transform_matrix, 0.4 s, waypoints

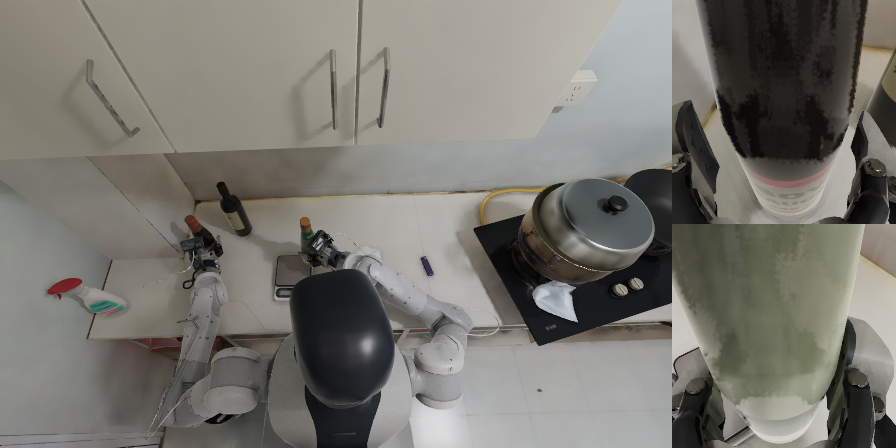R 437 96 152, 54 81 -23, 83 -56 -2, 68. L 508 474 91, 95 26 -15, 26 -96 0, 94. Camera -102 -12 1220, 50 0 -86, -3 -100 -2
right matrix: 0.141 0.828 0.542 0.437 0.181 -0.560 0.808 0.096 0.973 -0.016 -0.228 0.152; gripper: 0.068
left matrix: 0.148 0.263 0.953 0.508 0.039 -0.965 0.260 0.474 0.988 -0.001 -0.153 0.091; gripper: 0.094

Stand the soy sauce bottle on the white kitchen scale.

right matrix: 0.128 0.781 0.611 0.485 0.161 -0.625 0.764 -0.011 0.979 0.000 -0.206 0.158; gripper: 0.027
left matrix: 0.148 0.263 0.953 0.516 0.042 -0.965 0.260 0.474 0.988 0.002 -0.154 0.091; gripper: 0.039
